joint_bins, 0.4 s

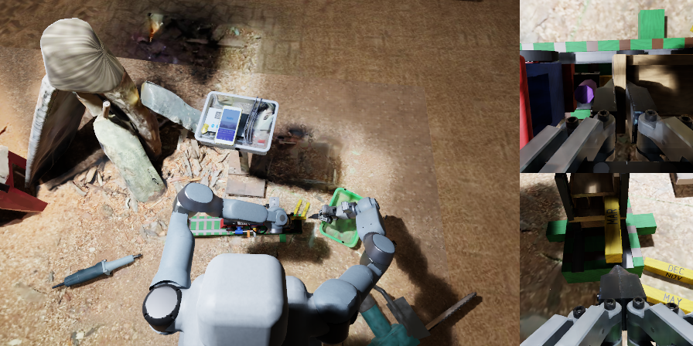R joints -22 52 -43 27 38 41 -75, 423 -269 95, -2 80 -59, 100 1 -3, 0. L joints 171 87 -89 -80 -152 -8 -57, 404 -82 122, 24 0 -97, 3 -100 0, 8. Camera 25 -30 1568, 40 1 -92, 3 -100 0

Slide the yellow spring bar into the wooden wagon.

127 125 127 138 125 123 134 0 128 128 128 128 128 128 128 0
